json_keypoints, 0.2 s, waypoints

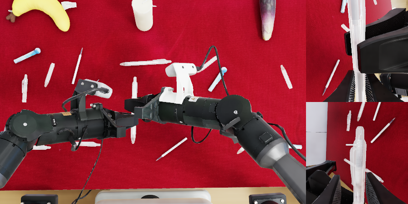R 286 34 215, 14 84 -53, 14 -55 -83, 25. L 252 42 206, 8 -81 -58, -20 -58 79, 10. Camera 257 -10 853, 5 0 -100, -2 -100 -1
{"right": {"points": [269.2, -66.7, 278.5, 282.7, 46.2, 233.7, 288.9, 21.4, 196.2]}, "left": {"points": [242.0, 139.4, 276.1, 248.6, 33.5, 218.2, 254.6, 50.9, 194.7]}}

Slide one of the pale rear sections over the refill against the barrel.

{"right": {"points": [270.7, -68.8, 277.9, 285.7, 42.6, 231.0, 291.4, 19.1, 196.1]}, "left": {"points": [240.7, 139.6, 274.8, 247.9, 36.4, 213.3, 251.9, 48.0, 197.5]}}
